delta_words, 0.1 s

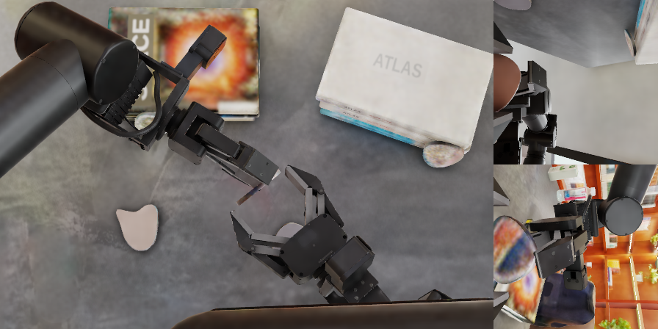R 17 767 139, -64 12 76, 77 6 64, 84. L 20 753 157, 85 15 -50, 13 -99 -8, 59. Camera 911, 0 98 22, 100 0 0

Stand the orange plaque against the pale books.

R left 1 away 2 tipaway 0 close 31 L right 0 tipaway 0 close 13
